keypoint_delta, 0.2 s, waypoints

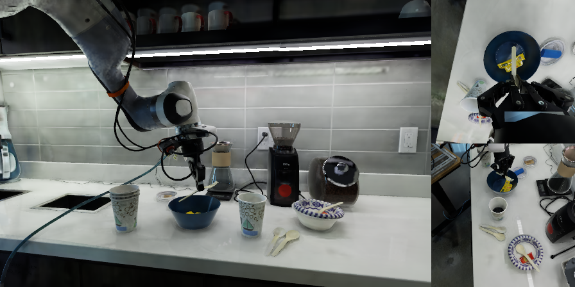R -53 224 727, 18 98 7, -36 0 93, 11. Camera 347, 0 10 99, 100 0 0

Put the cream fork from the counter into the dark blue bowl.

R501540501496501510504501489
